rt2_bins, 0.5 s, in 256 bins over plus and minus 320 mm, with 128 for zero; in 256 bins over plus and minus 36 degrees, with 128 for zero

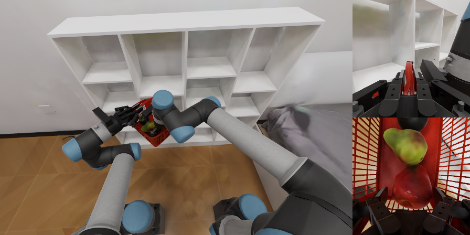R 357 142 624, 19 13 -97, 74 -67 6, 76. L 376 229 784, 70 -71 -4, -71 -70 0, 15. Camera -63 66 1252, 63 -1 -78, -5 -100 -3

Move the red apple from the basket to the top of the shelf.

0 128 128 128 128 127 128 147 128 128 128 128 128 128 255
